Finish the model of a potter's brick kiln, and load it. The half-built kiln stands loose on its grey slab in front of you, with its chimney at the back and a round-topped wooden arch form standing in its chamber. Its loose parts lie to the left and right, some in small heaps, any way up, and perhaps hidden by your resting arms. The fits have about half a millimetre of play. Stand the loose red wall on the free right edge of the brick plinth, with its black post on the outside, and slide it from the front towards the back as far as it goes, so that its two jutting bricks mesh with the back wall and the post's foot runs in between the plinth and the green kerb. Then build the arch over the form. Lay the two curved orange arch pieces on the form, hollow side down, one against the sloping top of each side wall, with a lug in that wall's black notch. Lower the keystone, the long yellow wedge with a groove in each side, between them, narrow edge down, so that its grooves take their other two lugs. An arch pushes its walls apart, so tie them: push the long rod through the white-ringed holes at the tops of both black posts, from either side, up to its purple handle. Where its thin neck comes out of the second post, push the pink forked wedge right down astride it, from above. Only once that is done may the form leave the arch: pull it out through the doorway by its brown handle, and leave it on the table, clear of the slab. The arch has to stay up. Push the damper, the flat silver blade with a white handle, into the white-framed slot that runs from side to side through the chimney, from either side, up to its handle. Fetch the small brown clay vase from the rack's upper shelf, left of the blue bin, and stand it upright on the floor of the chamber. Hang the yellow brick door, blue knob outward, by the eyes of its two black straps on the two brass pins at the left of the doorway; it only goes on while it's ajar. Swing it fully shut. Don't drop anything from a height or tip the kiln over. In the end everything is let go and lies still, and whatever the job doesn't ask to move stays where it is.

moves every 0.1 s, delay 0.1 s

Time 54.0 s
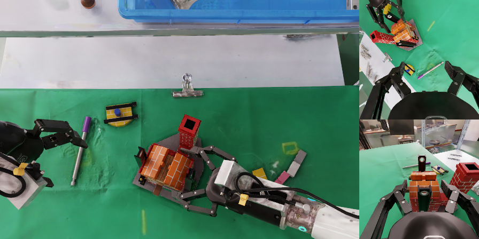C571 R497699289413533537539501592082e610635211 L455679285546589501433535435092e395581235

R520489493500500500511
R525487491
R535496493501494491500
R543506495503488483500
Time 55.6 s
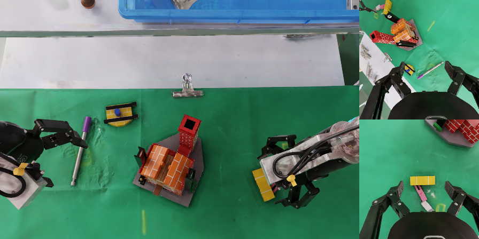C571 R549714284465593489468499595095e596599248 L455679285546589501433535435092e395581235

hold
R502500501
R503500502
R503500501
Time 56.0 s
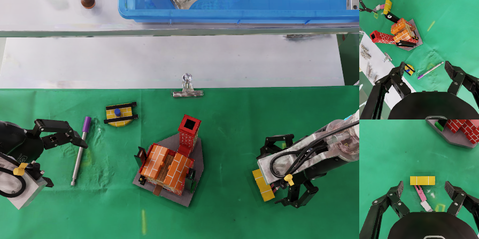C571 R549714284466593488467500594095e594599249 L455679285546589501433535435092e395581235

R502500501
hold
hold
hold
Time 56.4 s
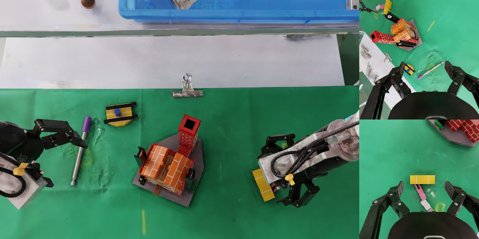C571 R550714284467594489467500594095e594599249 L455679285546589501433535435092e395581235

hold
R497509499
R495517497
R494519494499500500500
R494516494
R495513497
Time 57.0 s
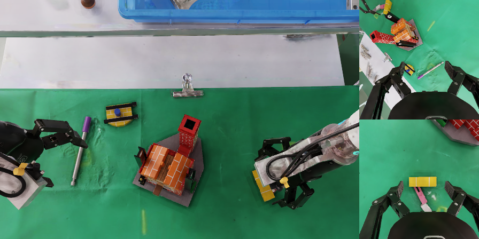C571 R548720284467594489467500595095e593602249 L455679285546589501433535435092e395581235

R495511497
R496507497
R496506497
R497507498
